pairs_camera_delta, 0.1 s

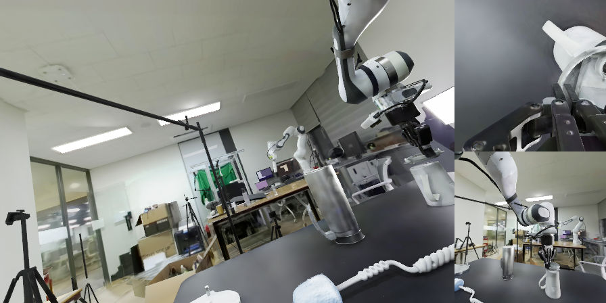R 624 4 561, 35 91 -24, 47 5 88, 7. Camera 263, -34 -92 21

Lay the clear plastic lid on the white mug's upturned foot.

position x=+7 y=+17 z=+9 rotation rx=+1.8 ry=-0.3 rz=+0.8 grip=-7
